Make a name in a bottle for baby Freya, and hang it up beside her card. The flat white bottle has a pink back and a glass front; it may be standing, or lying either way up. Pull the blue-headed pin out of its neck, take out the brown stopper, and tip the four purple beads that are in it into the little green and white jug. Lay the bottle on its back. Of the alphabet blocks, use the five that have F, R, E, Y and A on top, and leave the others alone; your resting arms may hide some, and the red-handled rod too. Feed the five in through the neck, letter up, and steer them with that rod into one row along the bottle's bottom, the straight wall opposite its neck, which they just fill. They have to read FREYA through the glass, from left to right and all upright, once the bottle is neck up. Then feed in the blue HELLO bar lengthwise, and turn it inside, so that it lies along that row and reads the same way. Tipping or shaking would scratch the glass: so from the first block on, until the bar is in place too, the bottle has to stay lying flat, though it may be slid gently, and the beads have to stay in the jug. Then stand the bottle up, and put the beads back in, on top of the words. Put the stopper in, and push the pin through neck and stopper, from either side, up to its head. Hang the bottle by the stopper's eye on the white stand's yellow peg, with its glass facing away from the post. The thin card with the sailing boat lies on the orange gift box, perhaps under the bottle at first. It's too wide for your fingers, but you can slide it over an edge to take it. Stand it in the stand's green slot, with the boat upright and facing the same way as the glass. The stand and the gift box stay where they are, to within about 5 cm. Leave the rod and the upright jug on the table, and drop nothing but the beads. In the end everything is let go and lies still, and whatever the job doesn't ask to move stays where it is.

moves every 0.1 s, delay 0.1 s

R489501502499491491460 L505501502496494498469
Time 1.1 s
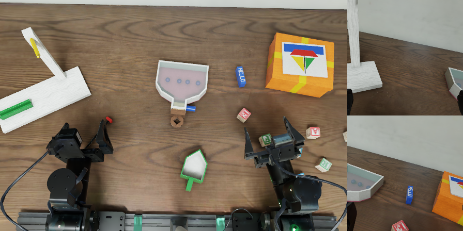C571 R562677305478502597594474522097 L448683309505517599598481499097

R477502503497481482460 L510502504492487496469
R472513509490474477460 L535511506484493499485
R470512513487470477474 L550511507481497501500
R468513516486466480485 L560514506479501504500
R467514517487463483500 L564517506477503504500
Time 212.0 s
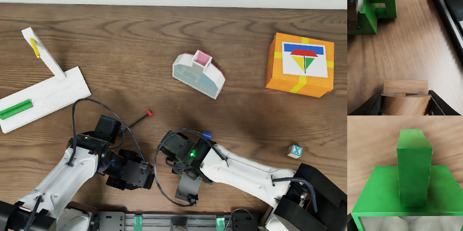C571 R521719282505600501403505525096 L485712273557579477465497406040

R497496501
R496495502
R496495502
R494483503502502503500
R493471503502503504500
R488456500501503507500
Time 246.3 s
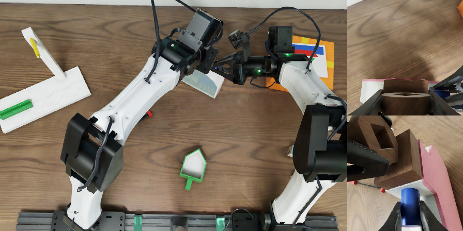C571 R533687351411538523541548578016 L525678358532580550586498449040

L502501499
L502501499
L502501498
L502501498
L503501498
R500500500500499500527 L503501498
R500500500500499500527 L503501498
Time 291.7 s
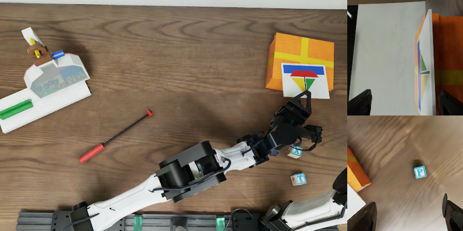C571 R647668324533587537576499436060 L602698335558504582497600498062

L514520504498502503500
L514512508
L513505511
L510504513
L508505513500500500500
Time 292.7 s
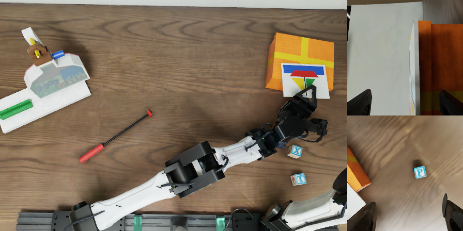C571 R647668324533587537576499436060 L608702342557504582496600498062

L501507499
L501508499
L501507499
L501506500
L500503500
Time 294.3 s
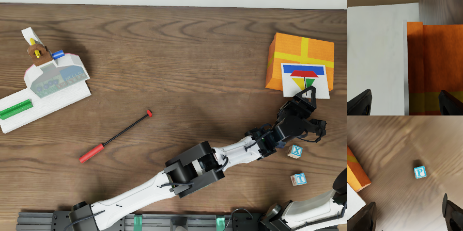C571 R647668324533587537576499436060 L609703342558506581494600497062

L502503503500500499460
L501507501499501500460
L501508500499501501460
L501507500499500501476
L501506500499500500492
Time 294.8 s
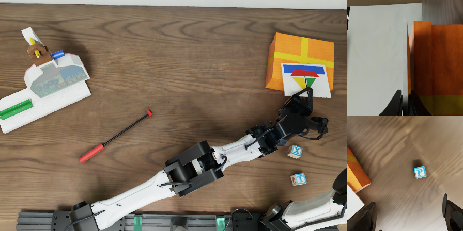C571 R647668324533587537576499436060 L609702343558506581495600497003

L501504500
hold
hold
hold
hold
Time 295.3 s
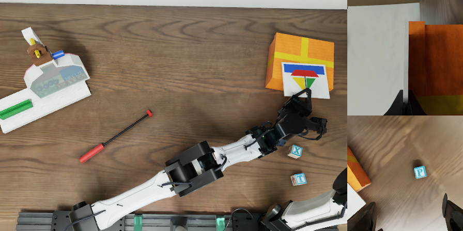C571 R647668324533587537576499436060 L609704343558506581495600497003

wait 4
L499492499
L498485498
L495473498500498499497
L491461498499496497497
L482447492496493492497
L476434486494490486497
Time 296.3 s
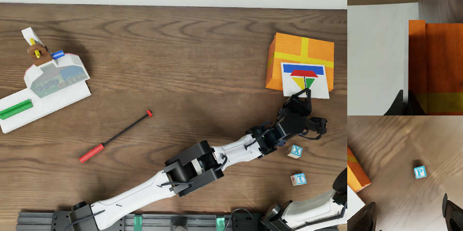C571 R647668324533587537576499436060 L607703343557509582494600493003

L454434477490486482497
L437439468487484479497
L424450461484482480497
L417458461482480479497
L413464464482477477497
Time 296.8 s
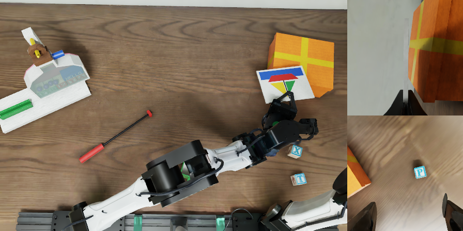C571 R647668324533587537576499436060 L583692333543520588509596474003

L411466466483476475497
L410467468485474472497
L410468469486472471497
L410469470487471469497
L410469471489469467497
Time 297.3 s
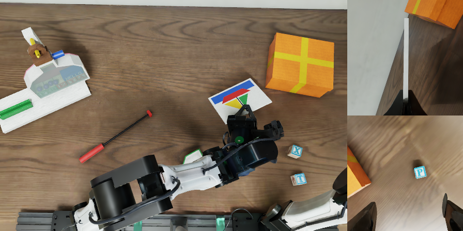C571 R647668324533587537576499436060 L548687321519538590535583457003

L410472475490467465497
L412475479492466464497
L414479480493465464497
L415483481493464465497
L413485484495461467497
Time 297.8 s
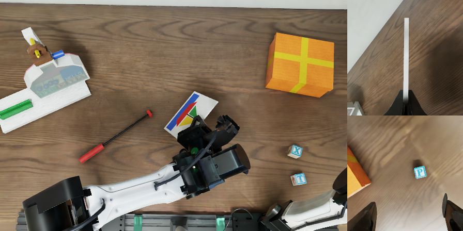C571 R647668324533587537576499436060 L513681311495555584571561464003

L415487485496461468497
L417491486498460470497
L417493486498460473497
L417496487499460475497
L418498488499460477497
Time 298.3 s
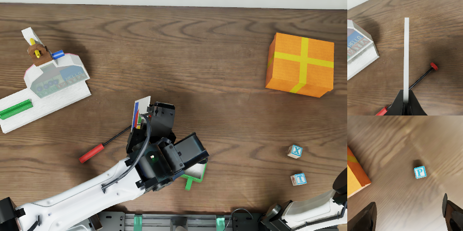C571 R647668324533587537576499436060 L478676306472567569594534505003

L421495492501460479497
L424492495503461480497
L425493498505460482497
L425493499506460483497
L426496500505458486497
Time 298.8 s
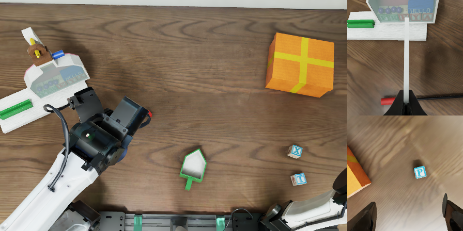C571 R647668324533587537576499436060 L444674307455576546579510561003

L427499501504458489497
L428500503504457491497
L429501501504455492497
L431499504506454494497
L433499505507453496497
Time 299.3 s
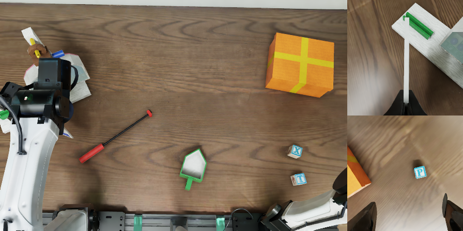C571 R647668324533587537576499436060 L412674310445582515525499597003

L436501510506454498497
L439501513505455500497
L444502520505461501497
L447504523504466502497
L457507524503477503497
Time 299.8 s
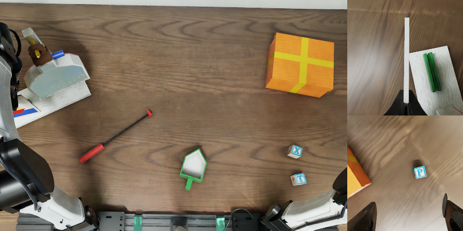C571 R647668324533587537576499436060 L387676318449585484468498595003

L467510524503485504497
L479512520502492504497
L484511517502496503497
L491514509499499502497
L496516503497500501497
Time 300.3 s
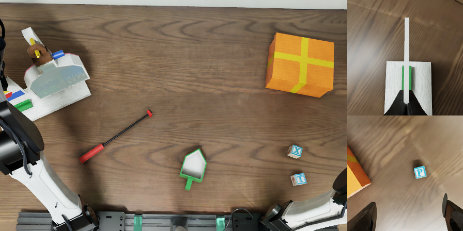C571 R647668324533587537576499436060 L378683328451585481456495590003

L498513500497501501497
L498510499497501501497
L500508496497501501497
L500508495496501501497
L501507494496501500497
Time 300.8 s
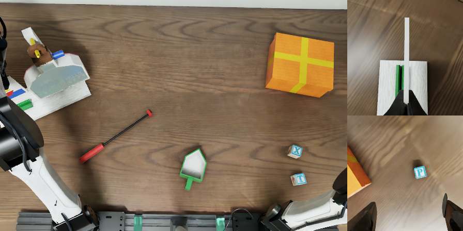C571 R647668324533587537576499436060 L377685330450585482456494590003

L501506494496501500497
L501505494496501500497
L501505494496501501497
L500504495496501501497
L499501496497501501497
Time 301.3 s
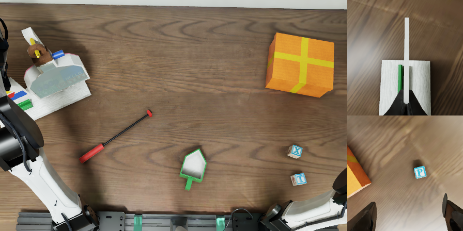C571 R647668324533587537576499436060 L377687329451585480456496590003

L499498498
L499498498
L499498499
hold
hold
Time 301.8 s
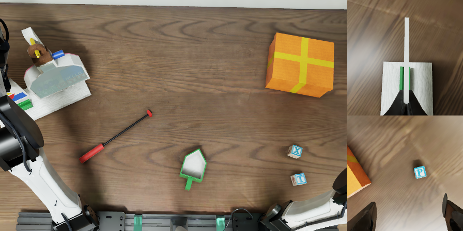C571 R647668324533587537576499436060 L377687329450584479456497590003

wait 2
L500501501
L500502501
L502505501
L503508501499500499497
L503510501
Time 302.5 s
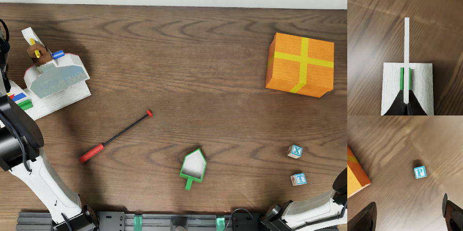C571 R647668324533587537576499436060 L377688328450584478456497590003

L503512502498500499497
L503512502
L503510502
L504507502
L503504502
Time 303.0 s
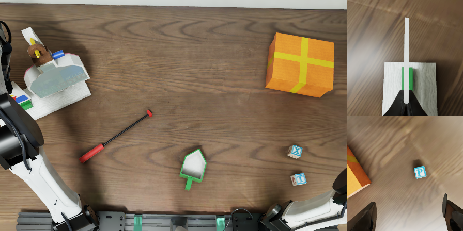C571 R647668324533587537576499436060 L377690328451584477456499590003

L503504502
L503504502
L503504502
L503503501
L501502501
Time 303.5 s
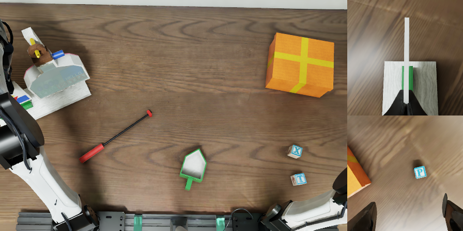C571 R647668324533587537576499436060 L377691329451584477457500590003

hold
hold
hold
hold
hold
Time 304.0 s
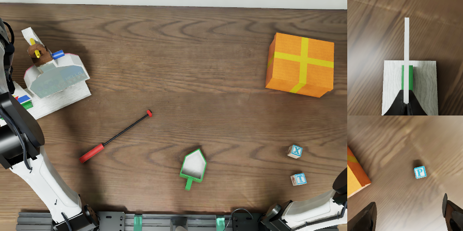C571 R647668324533587537576499436060 L378691329451584477457499590003

L500501501
L500501502
L500502503
L500501504500500499497
L500499504
L500497505
L500494505
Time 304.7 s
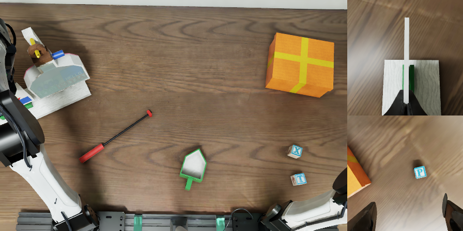C571 R647668324533587537576499436060 L378694329452584475456502590003

L500492505503500501497
L500494504
L501496502
L501497501
L501497500
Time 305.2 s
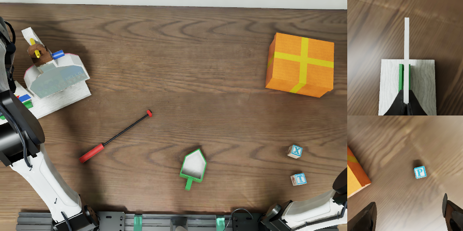C571 R647668324533587537576499436060 L377693330451584477456499590003

L501498500
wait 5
L501498498
L501497497500500499497
L501498497
L501497497
L500497498
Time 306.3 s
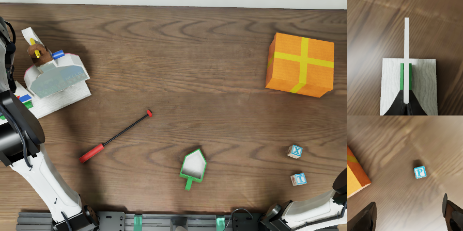C571 R647668324533587537576499436060 L378693330451584476456500590003

L500497498
L500497498
L500497498
L499497498
L499497498
L500497498
L500497498
L500498498
L500499498
L500501498
L500503499
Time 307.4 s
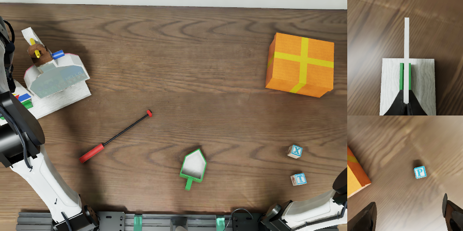C571 R647668324533587537576499436060 L378691330451584477456499590003

L500502499
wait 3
L500502500
L500503500
L500505500
L499507501
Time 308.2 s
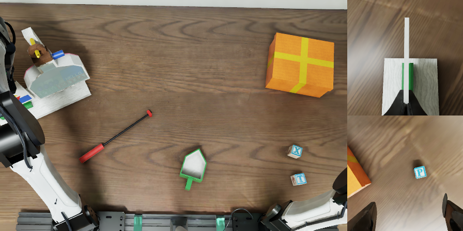C571 R647668324533587537576499436060 L378693329452584476456501590003

L499509501
L498510501
L499511501
L499511501
L498511501
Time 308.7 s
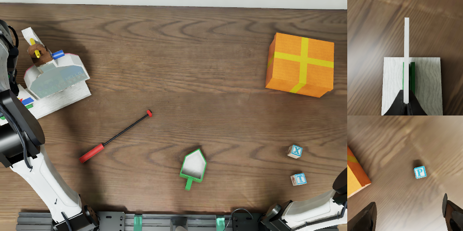C571 R647668324533587537576499436060 L378696329452584476457501590003

L498513501
L499514501
L499515501
L499515501
L499515501
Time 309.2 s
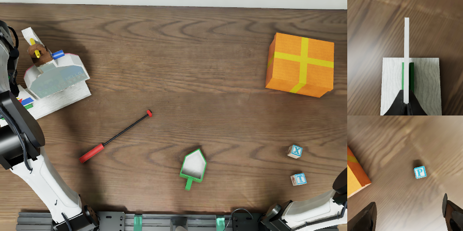C571 R647668324533587537576499436060 L378696329451584477457499590003

L499515501
L499515501
L499515501
L499515501
L499515500
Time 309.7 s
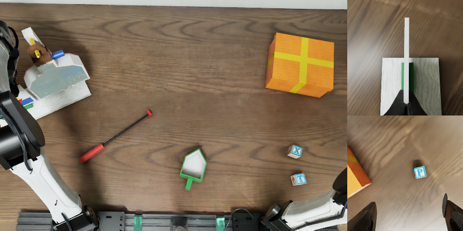C571 R647668324533587537576499436060 L378696329451584478458499591003

L499514500
L499514500
L499514500
L499514500
L499514500
L499514500
L499513501
L499512501
L499511502
L499510502
L498510502
L499510502
L498510502
L498510502
L498510502
L499510502
L499510502499499499514
L499510502499499499509
L499509501499499498505
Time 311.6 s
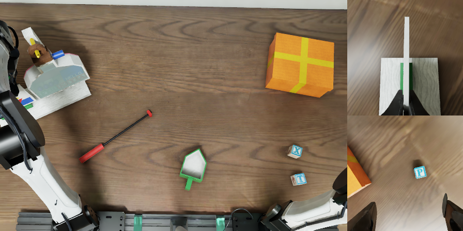C571 R647668324533587537576499436060 L378698330451584477458500591013

hold
L499494500
L498491500
L498491501
L498491501
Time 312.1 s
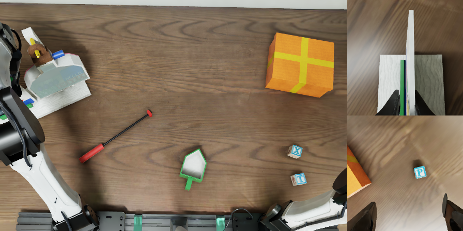C571 R647668324533587537576499436060 L378701329453585476457502590012

L499491501
L499493500
L500494499
L500494500
L500494500
L500494500
L500495500
